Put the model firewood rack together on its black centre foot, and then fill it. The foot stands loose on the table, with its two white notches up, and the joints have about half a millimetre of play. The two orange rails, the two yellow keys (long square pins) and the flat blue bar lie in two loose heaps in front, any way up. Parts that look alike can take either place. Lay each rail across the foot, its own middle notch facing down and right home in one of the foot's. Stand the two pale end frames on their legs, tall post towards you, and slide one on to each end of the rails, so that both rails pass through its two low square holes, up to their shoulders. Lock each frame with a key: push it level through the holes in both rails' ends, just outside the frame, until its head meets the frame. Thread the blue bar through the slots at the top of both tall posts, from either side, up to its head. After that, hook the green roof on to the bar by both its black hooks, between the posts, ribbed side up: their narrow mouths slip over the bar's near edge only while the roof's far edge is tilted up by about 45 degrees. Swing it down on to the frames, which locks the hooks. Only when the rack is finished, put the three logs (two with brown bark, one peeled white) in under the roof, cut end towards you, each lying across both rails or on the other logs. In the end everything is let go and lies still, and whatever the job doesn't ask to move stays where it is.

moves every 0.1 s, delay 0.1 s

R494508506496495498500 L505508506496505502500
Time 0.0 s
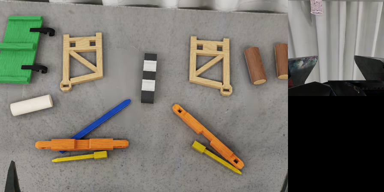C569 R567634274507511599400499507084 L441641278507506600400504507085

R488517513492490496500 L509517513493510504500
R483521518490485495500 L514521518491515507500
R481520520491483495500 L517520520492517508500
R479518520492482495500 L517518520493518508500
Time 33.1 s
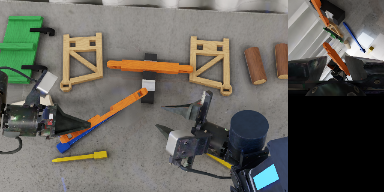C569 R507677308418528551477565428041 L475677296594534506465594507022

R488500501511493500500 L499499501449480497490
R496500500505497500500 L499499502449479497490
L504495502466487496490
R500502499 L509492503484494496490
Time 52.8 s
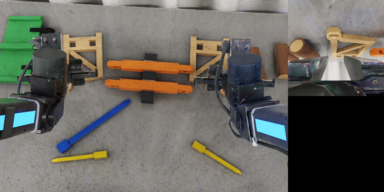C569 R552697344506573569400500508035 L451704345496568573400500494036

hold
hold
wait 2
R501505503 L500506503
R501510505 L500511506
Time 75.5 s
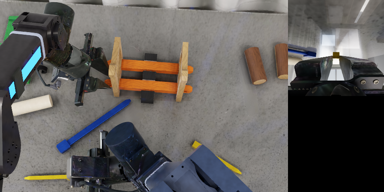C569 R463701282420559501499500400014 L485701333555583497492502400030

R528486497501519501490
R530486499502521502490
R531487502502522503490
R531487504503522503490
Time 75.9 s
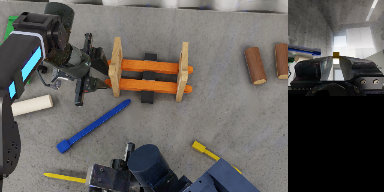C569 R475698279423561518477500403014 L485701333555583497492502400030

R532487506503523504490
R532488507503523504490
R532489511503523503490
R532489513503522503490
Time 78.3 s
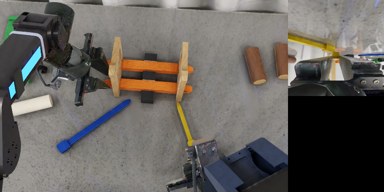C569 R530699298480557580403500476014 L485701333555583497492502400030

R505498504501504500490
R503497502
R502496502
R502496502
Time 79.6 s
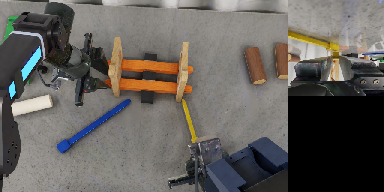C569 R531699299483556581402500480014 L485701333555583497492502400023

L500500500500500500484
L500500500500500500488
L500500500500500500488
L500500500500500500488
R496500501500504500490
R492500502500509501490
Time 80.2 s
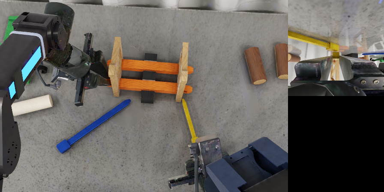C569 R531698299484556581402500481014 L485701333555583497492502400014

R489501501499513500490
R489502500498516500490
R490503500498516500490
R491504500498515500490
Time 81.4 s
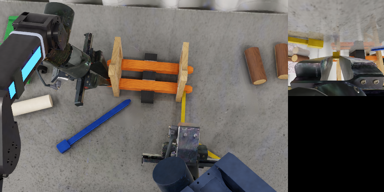C569 R524698305508556582401498511014 L485701333555583497493502400014

R500501517
R500501516
R501502515
R500502514
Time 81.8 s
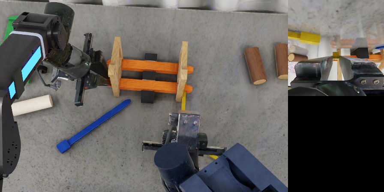C569 R524698312509556582401498512014 L485701333555583497493502400014

R500502514
R500502513499500499490
R500502508
R500502506
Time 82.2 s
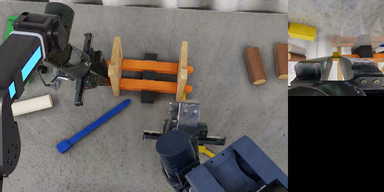C569 R525698317509556582401498512014 L485701333555583497493502400014

R500502507
R500502508
R500502508
R500502508
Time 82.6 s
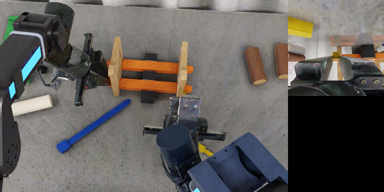C569 R525698319509556582401498513014 L485701333555583497492502400014

R500502508
R500502506
R499502503
R499502501
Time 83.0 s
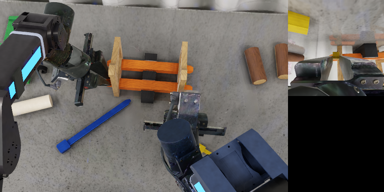C569 R525698322509556582401498512014 L485701333555583497493502400014

hold
hold
hold
hold
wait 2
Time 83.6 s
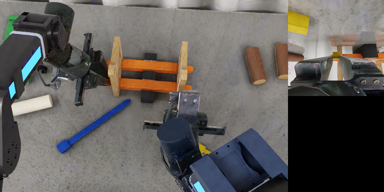C569 R525698322510556582401499512014 L485701333555584497493502400014

R499501500500500500514 L501499500500501500518
R500500500500500500514 L501499500500501500518
R500500499500500500512 L500500500500500500514
R500501498 L499501502
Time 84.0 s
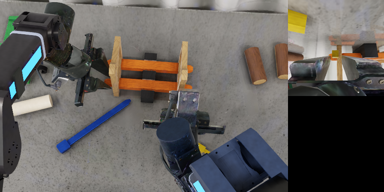C569 R525698322510556582401499512026 L485700333556583496492501400029

R500501498 L499501502
L499500502
hold
R504492495 L496494501
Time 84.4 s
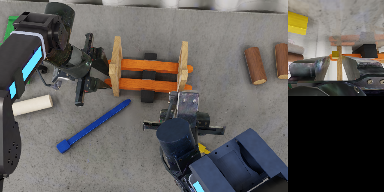C569 R525698322509556582401499512027 L485700333556583497492501400030

R507484490 L493487501
R515483491 L491481501
R521488494 L492479503
R521492496 L494482502
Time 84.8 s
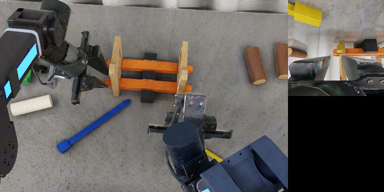C569 R529694319510556582401499512027 L484697333555583497493501400030

R515492498 L496489500
R512493499 L498494500
R511495499 L498496501
R508496499 L498496501
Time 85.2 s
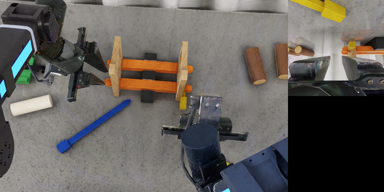C569 R535692317510556582401499513027 L483694333555583496493501400030

R506496500 L499496501
R507495500 L499496501
R508496500 L499497501
R507496500
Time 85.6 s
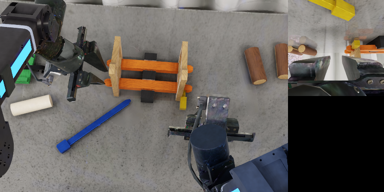C569 R538691317510556582401499513027 L482694333555583497492501400030

R504497501
R501497501
R500498501
R500498501
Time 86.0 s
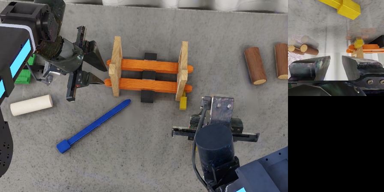C569 R540690317510556582401499513027 L482693333555583497492501400030

R499498501
R500498501
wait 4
R501501495498493499500 L493494491505500500500
R501503489497487497500 L485488481510499500500
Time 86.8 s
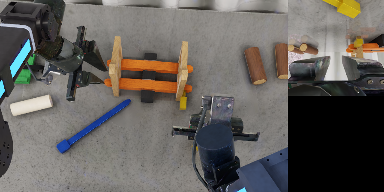C569 R540690316509556582401499511027 L482693332555583497492502400030

R501504486497483497500 L479483480514498500500
R500504486497481497500 L478484481516498500500
R499501491498485498500 L486490487512499500500
R498501491498485497500 L486489487512499500500
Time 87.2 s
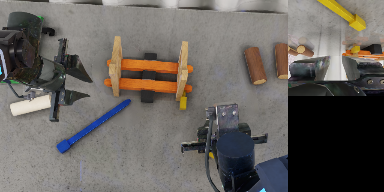C569 R541691312495560580400503492027 L475687323555583510495515401030

R499503487497483497500 L484487482514499501500
R500503489498486498500 L485488485511499501500
R499503488497484498500 L493495498519518504500
R499503485497481497500 L499501501527536508500
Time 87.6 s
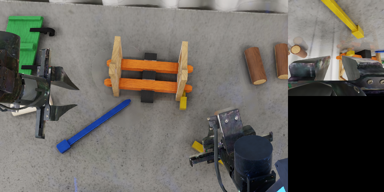C569 R541692308483563576404505474027 L469682317554581521493529405030

R501506481496478496500 L501502500533546511500
R500507479495477496500 L501502500534549512500
R499507479495476496500 L501502500535550512500
R499507479494476496500 L501502500535550512500
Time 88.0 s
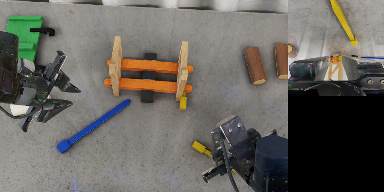C569 R542693303468567567413507451027 L468684315556580522444556439030

R499507478494476497500 L501501501535550512500
R500507477494477497500 L501501501535550512500
R500507476494477497500 L502501501535550512500
R499507476494477497500 L502501501535550512500
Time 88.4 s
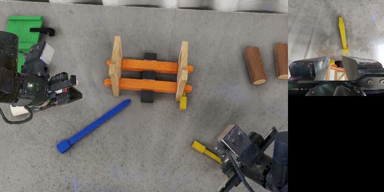C569 R543695298455573552430508429027 L465686314557579521418557508030

R498505483496484499500 L502501501535550512500
R497502489497492500500 L502501501535550512500
R497500495499497501500 L495499492529531508500
R497500497 L487497483524512503500
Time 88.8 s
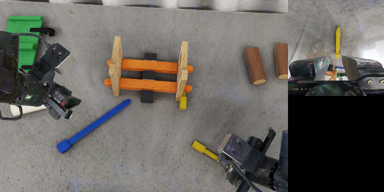C569 R543697293450576542443507418027 L462687315557580519436529571030

R497500497 L481494481519501499500
R497500497 L484492485517500498500
R498500497 L489492487514501498500
R499501498 L496494494509502498500
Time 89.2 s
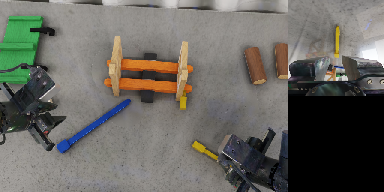C569 R543696293449575541444507418027 L455687308556576533438511578030

L497495495507501498500
L497495493507501498500
L496495492507501498500
L498495494506501498500
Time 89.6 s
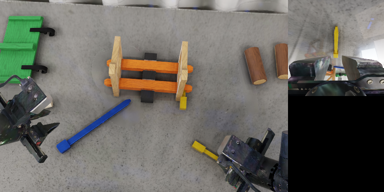C569 R542697293448575541444506418027 L452686305555574539438505578030

L499496495506501498500
L499496495505501497500
L498496496505501497500
L499495495505501498500
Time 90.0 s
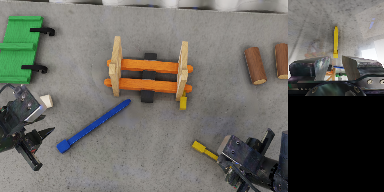C569 R542697293448575541444506417027 L450685303555571543437502578030

L501496497504501498500
L502496499503501498500
L503497500503501498500
L504497500502501498500
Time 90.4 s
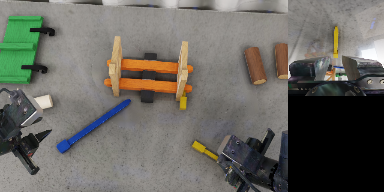C569 R542697293448575541444506417027 L449685302555570545437500578030

L504497501502501498500
L503497501502501498500
L503498500
L502499500
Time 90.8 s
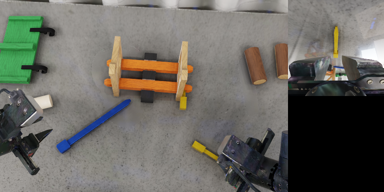C569 R542697293448575541444506417027 L449684302556569546438499578030

hold
hold
hold
R497505502
R495510503499500501500
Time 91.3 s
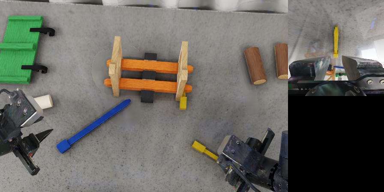C569 R542697293448575541444506417027 L450684302557569546438499578030

R495511504
R497506504
R497504504
R497505503
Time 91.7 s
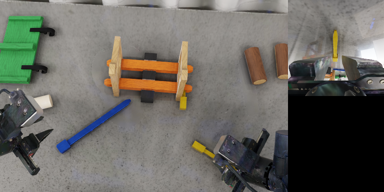C569 R541701293447575540444505417027 L450684302557569546438499578030

R497506503
R497506504
R497507504
R498505502
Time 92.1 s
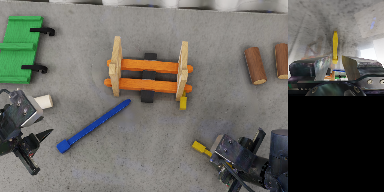C569 R539703294447575539444504417027 L450684302557569546438499578030

R500502502
R501500502
hold
hold
hold
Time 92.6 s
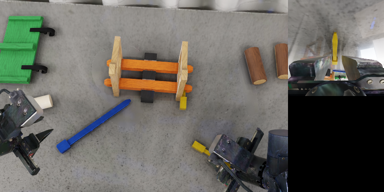C569 R539704294447575540444504417027 L450684302557569546438499578030

hold
hold
hold
R500500500499500500473
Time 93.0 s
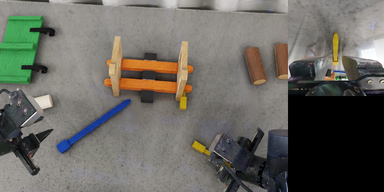C569 R539704295448575540444505417027 L450684302557569546438499578030

R500500500499500500473
R500500500500500500485
R500500499500500500493
R500500500500500500492 L500500499500500500505
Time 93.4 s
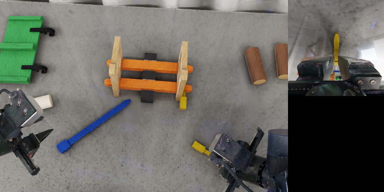C569 R539704295448575540444505417008 L450684302557569546438499578030

R500500500500500500492
R497490501499499500492 L507497500501504496500
R495480501499498500492 L513495501502508493500
R485473504500493500492 L518493501503511491500
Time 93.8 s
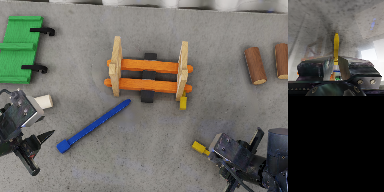C569 R539702295448576539444504417008 L451684302560567545440500580035

R477474505499489499492 L520492500503512491500
R479482504499489499492 L515494499502509494500
R478484503498488499492 L514495499502509494500
R474483504497486499492 L515495500503509493500
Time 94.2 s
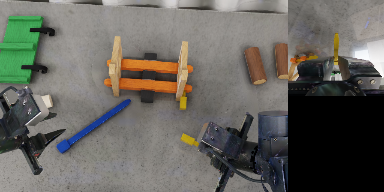C569 R532693298445577533454505412008 L458681303571559539450503587035

R472481506499486500492 L515495499503509493500
R471482504498486500492 L515494500503509493500
R469482504497485500492 L516493500503510493500
R472484505498486500492 L515494499502509493500
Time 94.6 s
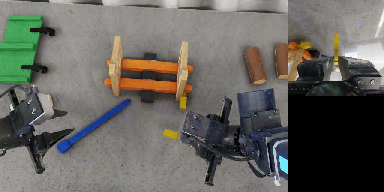C569 R521686301442579522469504405008 L464679303580551532460504592035

R472487502497485500492 L508497499501505496500
R469487504497484500492 L503499499
R473488504498486500492
R472489503497485500492
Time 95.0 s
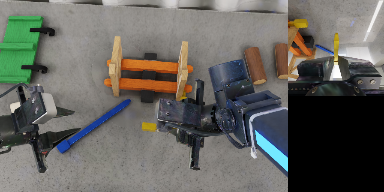C569 R510681304441580510487503401008 L467678303584546528466505594035

R468490504497483500492
R473491502497486500492
R474493501497486500492
R474494502496486500492
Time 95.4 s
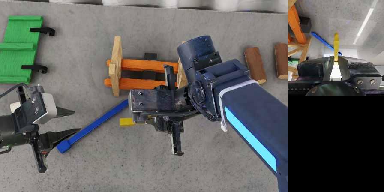C569 R498677307442582498505501400008 L467678303584546528466505594035

R475494503497487501492
R484496498497491501492
R487497498497493501492
R487498500497493501492
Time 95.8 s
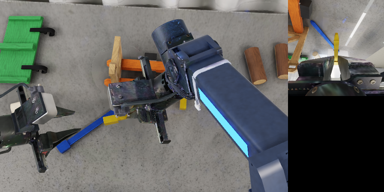C569 R490675309444582489518499402008 L467678303584546528466505594035

R486498500498493501492
R488498498498494501492
R491498499498495501492
R492499499498495501492
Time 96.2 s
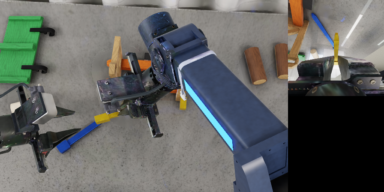C569 R486674310445582485525499403008 L467678303584546528466505594035

R492500499498495501492
R492500498498495501492
R493499498498496501492
R496500498498498501492
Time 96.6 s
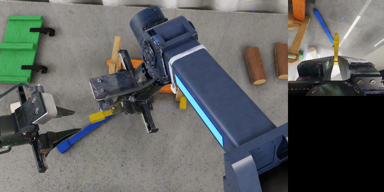C569 R483674311447583482530498404008 L467678303584546528466505594035

R498501498
R498501498
R498500498
R498500498
R499501498
